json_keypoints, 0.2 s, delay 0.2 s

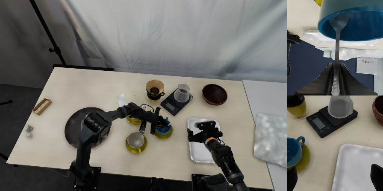R 234 -249 195, 72 17 -67, 23 -97 0, 99. L 276 -89 121, -16 -85 -50, 99 -16 -4, 7. Camera -137 15 1023, 56 3 -83, 8 -100 2
{"right": {"points": [147.6, -269.2, 275.3, 220.7, -191.1, 194.6, 247.8, -306.7, 194.8]}, "left": {"points": [294.9, 13.0, 180.8, 289.1, -91.5, 120.5, 262.0, -87.1, 121.6]}}

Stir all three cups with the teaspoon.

{"right": {"points": [147.7, -269.2, 275.3, 220.6, -190.6, 194.7, 248.0, -307.2, 194.9]}, "left": {"points": [319.6, -15.5, 186.4, 311.8, -119.6, 126.3, 292.1, -116.5, 126.9]}}
